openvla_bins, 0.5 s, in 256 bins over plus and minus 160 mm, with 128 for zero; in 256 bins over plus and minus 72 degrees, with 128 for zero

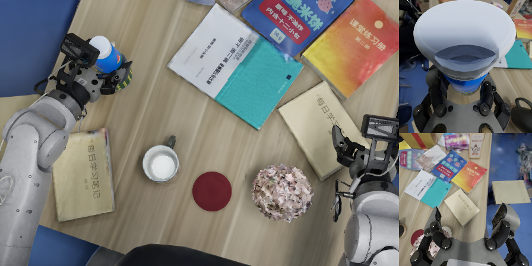R 321 -5 948, 14 -73 67, 99 15 -4, 121. L -183 -164 1048, 50 -71 50, 85 53 -9, 70. Camera 1175, 0 -15 -99

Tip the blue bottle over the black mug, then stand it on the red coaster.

128 128 128 128 128 128 255 133 127 71 128 128 128 64
